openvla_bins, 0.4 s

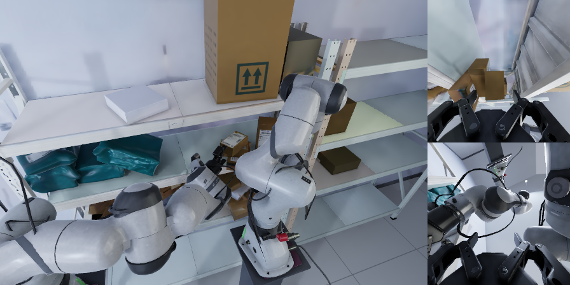R 115 137 991, -83 -13 -54, 51 20 -84, 88. L 57 52 1203, 50 -53 69, 3 -78 -62, 88. Camera 907, 0 -80 -61

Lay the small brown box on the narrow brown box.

128 128 128 128 128 128 255 124 130 120 128 128 127 254
